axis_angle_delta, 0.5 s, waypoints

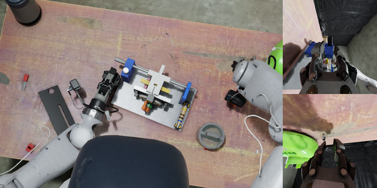R 521 -335 64, 35 -12 -93, 30 95 0, 22. L 426 122 109, 97 -24 -7, 7 -2 100, 25. Camera 181 -15 1303, 15 2 -99, 15 -99 0

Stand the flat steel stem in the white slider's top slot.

right position: 0.5 -3.3 -1.3; rotation: -0.20 -0.96 -0.22 2.2
left position: 0.0 0.0 0.0; rotation: 0.24 -0.58 0.78 0.1; gripper: 2.4
